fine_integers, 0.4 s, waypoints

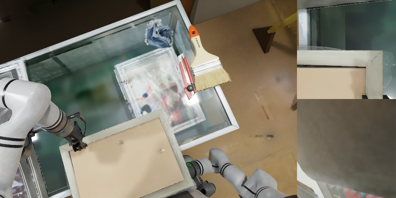R 137 46 10, 14 83 54, 41 -55 73, 61. L 332 190 29, -25 0 -97, 97 -1 -25, 25. Camera 248 1 755, 18 -7 -98, -36 -93 0
13712,4643,1023,-4657,-12919,-24799,6068,33223,18991,2922,-20923,-20811,2661,2542

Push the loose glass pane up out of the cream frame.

13800,4618,2079,-4476,-12656,-25028,6200,33044,18876,2821,-20934,-20757,2729,1478
